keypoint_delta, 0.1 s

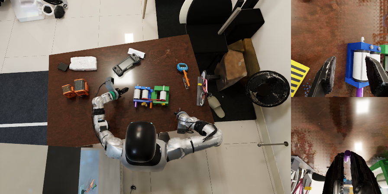R 213 1042 227, 5 90 43, -99 -1 13, 8. L -150 997 376, 56 61 56, 77 -63 -9, 49. Camera 1078, -1 95 31, 100 1 0

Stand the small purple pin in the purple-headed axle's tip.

R499476516465506491483500493 L500500500504497499497503500
